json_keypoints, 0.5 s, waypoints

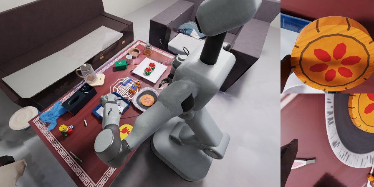R 224 -107 139, 21 32 -93, 53 76 38, 84. L 382 397 83, 15 11 -98, -41 91 4, 82. Camera -49 535 1035, 36 -43 -83, -76 -65 0
{"right": {"points": [198.5, -144.9, 250.0, 195.8, -146.2, 119.2, 251.3, -67.6, 158.6]}, "left": {"points": [363.7, 383.7, 201.2, 360.6, 443.5, 85.4, 402.5, 351.1, 81.2]}}

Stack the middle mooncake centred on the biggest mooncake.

{"right": {"points": [197.1, -156.6, 247.5, 187.8, -164.9, 116.5, 249.3, -83.3, 151.5]}, "left": {"points": [343.4, 321.1, 210.5, 350.0, 373.3, 94.1, 372.7, 288.5, 90.5]}}
